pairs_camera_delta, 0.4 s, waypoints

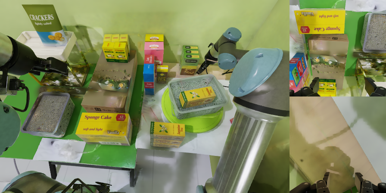R 363 -173 980, -16 38 91, -62 68 -39, 51. L -292 -77 478, 6 9 99, -100 -2 6, 87. Camera 771, -4 -53 -85

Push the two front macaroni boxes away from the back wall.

R: position x=-26 y=-2 z=+3 rotation rx=+5.5 ry=+0.1 rz=+11.1 grip=-1 | L: grip=+1
